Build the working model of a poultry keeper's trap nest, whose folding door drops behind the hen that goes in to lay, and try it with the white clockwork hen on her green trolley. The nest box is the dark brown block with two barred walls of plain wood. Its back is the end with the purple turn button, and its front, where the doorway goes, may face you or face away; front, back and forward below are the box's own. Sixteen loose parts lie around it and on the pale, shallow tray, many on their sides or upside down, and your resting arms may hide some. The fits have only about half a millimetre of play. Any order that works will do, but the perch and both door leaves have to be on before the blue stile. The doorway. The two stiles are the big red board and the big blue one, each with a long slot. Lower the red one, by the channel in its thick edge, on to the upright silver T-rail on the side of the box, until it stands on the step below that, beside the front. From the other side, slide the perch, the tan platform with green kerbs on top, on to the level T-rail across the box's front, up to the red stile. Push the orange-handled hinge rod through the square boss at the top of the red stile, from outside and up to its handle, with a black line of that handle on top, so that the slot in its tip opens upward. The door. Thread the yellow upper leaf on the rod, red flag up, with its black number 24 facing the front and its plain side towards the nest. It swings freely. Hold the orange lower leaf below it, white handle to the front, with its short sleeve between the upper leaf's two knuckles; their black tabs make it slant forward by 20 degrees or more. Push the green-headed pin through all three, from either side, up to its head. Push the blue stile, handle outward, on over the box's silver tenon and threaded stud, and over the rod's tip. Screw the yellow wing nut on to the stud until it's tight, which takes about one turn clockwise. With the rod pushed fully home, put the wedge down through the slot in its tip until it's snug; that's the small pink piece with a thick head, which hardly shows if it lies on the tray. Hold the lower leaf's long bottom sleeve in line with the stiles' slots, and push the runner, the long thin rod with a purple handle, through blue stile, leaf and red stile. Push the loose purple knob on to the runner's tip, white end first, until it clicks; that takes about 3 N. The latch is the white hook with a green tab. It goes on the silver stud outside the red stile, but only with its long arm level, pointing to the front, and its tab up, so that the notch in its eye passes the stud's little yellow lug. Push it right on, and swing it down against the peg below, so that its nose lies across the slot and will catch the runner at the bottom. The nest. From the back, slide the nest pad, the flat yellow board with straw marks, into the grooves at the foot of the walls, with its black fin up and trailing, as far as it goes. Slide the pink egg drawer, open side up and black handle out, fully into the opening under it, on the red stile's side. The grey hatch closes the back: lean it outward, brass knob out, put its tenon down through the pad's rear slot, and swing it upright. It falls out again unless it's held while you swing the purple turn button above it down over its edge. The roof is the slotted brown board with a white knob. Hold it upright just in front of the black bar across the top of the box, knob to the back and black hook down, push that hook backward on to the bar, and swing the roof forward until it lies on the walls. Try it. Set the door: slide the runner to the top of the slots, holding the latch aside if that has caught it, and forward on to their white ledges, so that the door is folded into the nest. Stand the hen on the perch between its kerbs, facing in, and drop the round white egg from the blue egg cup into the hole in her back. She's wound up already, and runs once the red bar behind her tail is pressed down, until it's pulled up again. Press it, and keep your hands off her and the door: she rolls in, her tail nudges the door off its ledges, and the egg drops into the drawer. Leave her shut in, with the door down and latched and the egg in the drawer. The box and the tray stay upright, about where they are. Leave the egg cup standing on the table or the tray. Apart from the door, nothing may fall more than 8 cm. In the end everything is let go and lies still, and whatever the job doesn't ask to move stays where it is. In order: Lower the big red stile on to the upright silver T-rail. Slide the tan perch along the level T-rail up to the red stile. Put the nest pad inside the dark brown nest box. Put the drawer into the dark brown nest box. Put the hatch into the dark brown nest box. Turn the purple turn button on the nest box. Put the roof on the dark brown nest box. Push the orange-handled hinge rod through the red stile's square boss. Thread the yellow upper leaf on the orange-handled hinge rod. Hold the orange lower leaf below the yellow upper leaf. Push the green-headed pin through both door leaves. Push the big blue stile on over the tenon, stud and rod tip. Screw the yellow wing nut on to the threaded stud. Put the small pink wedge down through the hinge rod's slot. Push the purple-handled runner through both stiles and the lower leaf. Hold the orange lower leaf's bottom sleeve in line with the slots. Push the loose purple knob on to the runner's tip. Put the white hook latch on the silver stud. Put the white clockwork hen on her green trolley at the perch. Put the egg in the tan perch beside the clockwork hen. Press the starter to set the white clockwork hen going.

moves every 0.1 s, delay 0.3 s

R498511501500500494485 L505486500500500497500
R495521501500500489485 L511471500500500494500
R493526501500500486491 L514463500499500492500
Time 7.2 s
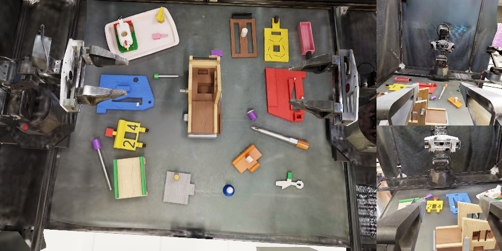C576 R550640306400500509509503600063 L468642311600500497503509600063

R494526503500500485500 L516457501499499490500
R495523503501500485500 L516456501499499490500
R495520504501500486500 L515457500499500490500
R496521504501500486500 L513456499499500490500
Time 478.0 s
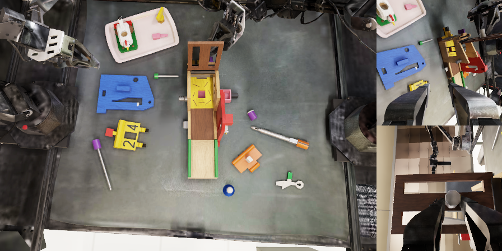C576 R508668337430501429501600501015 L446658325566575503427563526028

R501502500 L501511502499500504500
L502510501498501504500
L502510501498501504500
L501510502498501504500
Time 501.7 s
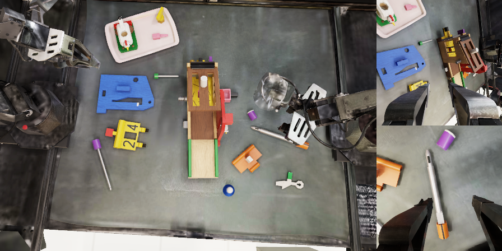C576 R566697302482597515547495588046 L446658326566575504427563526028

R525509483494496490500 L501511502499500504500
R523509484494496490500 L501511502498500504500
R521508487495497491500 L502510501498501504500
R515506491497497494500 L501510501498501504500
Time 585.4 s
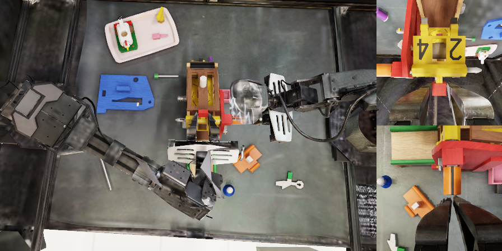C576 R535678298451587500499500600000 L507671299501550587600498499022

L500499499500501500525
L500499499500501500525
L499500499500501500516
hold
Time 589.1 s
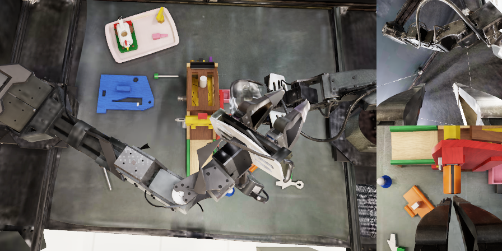C576 R535678298451587500499500600000 L543610291577505564554441440043

R536505491503493491500 L506461527505513491500
R533505491503493491500 L504466524504511492500
R524505491503493490500 L501471521505511494500
R517503493503493491500 L499477517505511496500
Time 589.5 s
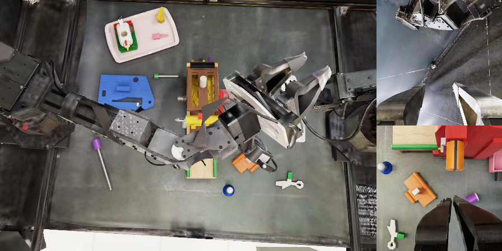C576 R545677296456590499494498600000 L547598300585493552538441429043

R512503494503493491500 L497479515504510496500
R507499494502494493500 L497482514503508497500
R503499496501496496500 L497488510501505498500
R500499496501496496500 L496491508501505499500
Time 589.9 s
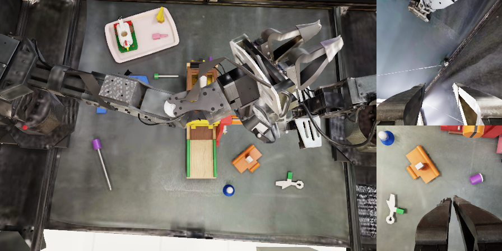C576 R553679294466594499486495599000 L548590305591485540526445421043

R498499496502496496500 L495493508502506499500
R497498494502495495500 L494492509502506499500
R498499495502495495500 L494491512502505499500
R498499495502495495500 L494492511502506500500
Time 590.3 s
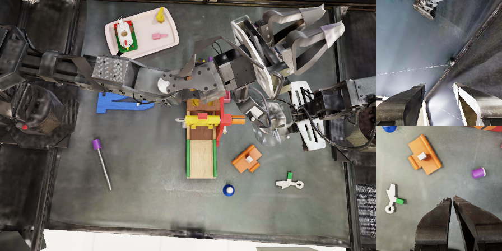C576 R554678293471596500481495598000 L547588307593483532519448417043

R498498495502495495500 L495493510502506500500
R498498496501497497500 L496495508500504500500
R498499498 L497497505
R498499499 L498498503
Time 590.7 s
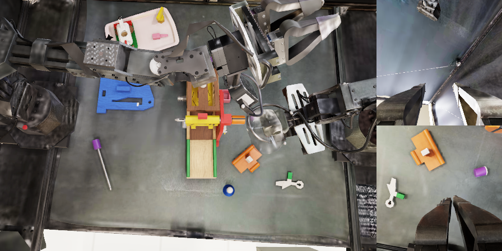C576 R554678291476597500475493597000 L546586310595482524513453413043

R497499499 L498499503
R498499499 L498498503
R498499500 L498496503
L499498503
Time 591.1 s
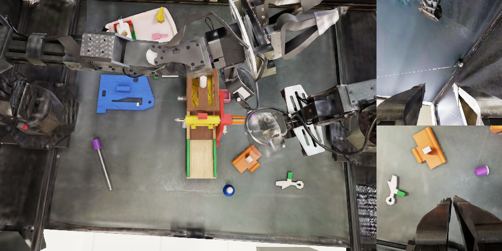C576 R553678291478597501474494596000 L546586310596482523512453412043

L499498503
L498498503
L498498503
L498497502
L498497503
L498498503
L498498502
L498497503
L499498503
L498497503
L499499503
L498497503
L499499503
L498497503
L498497503
L499499503
L499498503
L498498503
R500498495502495495540 L493502509502506502500
R500497490504490489540 L486505515506511505500
R500497487505487486531 L482516522509512509500
R501497486505487485511 L481526525509511511500
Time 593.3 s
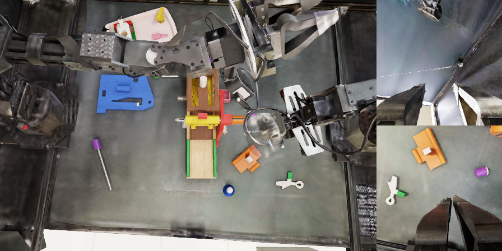C576 R553678291479598501472493596010 L545586310596483520510454412043

R501498490504492490500 L487521516506507508500
R501498491503493491500 L490525514505504508500
R500497492503492491500 L492532513505503509500
R500497491504491491500 L493535515505502510500
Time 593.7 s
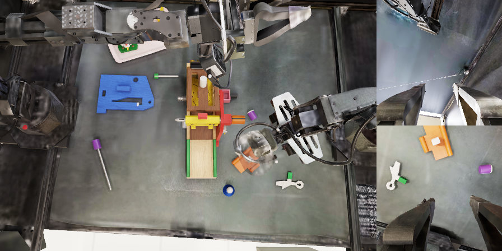C576 R553677287494600505458493590041 L539592317599492506503465406043

R498501490504492491500 L493536520505500510500
R495504489503492492500 L493538519505500511500
R493506490503493492500 L493540519505500511500
R496504493502495495500 L496527514503499507500
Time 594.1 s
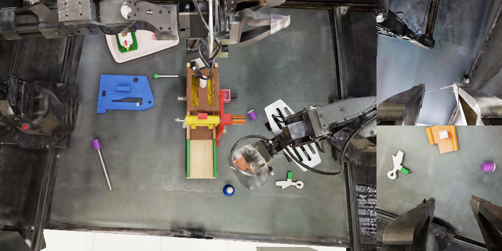C576 R553676284504599510449494586041 L536603321600503503503474404043

R492511493502496496500 L494526514503499507500
R487520492501496496500 L492531515502499508500
R482526491502496495500 L490539518503499510500
R488517493501497497500 L493526516502498507500
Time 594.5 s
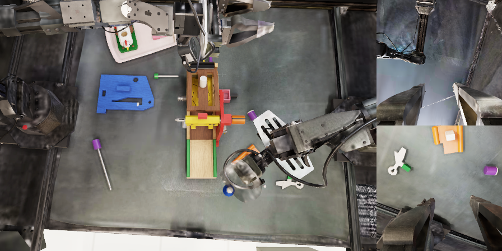C576 R550679281511598513443495582041 L534614325599513503505481402043

R489518493501497498500 L492527514502499507500
R488523493501496497500 L490531514502499508500
R485529492501496497500 L488538517503499510500
R490518493501497498500 L491526514501499507500
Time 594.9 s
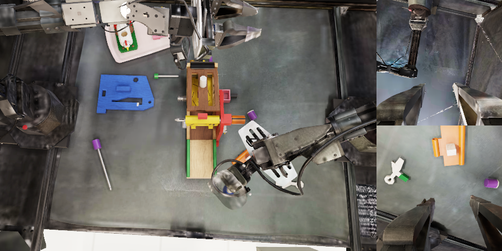C576 R545687279515598516440497580041 L531624329597523504507486401043

R495516495 L490527513501499507500
R497518497500498499500 L487530513501499508500
R497522498500498499500 L485538516502499510500
R500515498 L489526513501499507500
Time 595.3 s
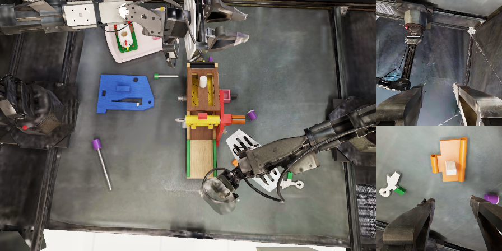C576 R541696277518597518438497578041 L528634333595532505508491401043

R502506500 L487526512501499507500
R504501500 L484531512501500508500
R504500500 L481538514502500510500
R504500500 L487526512500499507500
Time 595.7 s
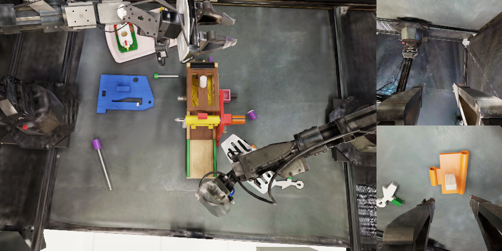C576 R539701276518597518437498577041 L523644337591540506509495401043

R504500500 L485526510500499508500
R504499500 L482531509500500509500
R504499500 L478536512500500510500
R504500500 L485526510500499507500
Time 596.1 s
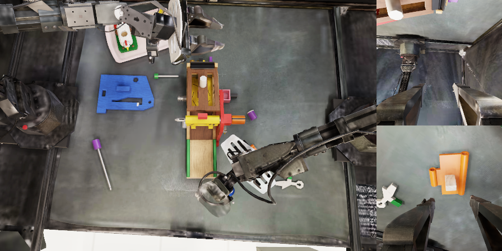C576 R540701276518597518437498577041 L517653340587549507508499400043

R504500500 L483525509500499507500
R504499500 L479530508500499509500
R504499500 L474536510500499511500
R504499500 L482526509499499508500
